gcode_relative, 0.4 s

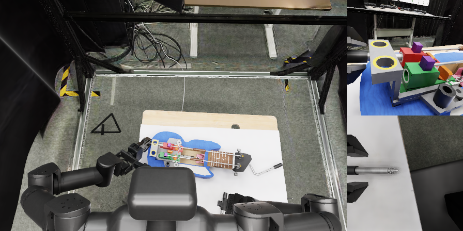R 86 -296 57, 4 -1 -100, 23 97 0, 43. L 381 105 116, 67 -54 -50, -52 13 -84, 31. Camera 59 -16 1364, 36 -1 -93, 3 -100 2

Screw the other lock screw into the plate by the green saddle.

T1 G91 G1 X0.3 Y0.7 Z-21.8 A0.2 B0.1 C0.0 S30.5
T2 G91 G1 X0.0 Y0.0 Z0.0 A0.0 B0.0 C0.0 S31.6
